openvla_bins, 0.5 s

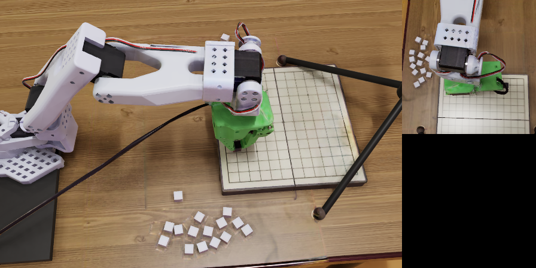R 55 11 537, 2 46 89, -99 13 -4, 9. Camera 526, 0 -46 -89

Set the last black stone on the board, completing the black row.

129 132 135 128 133 135 0
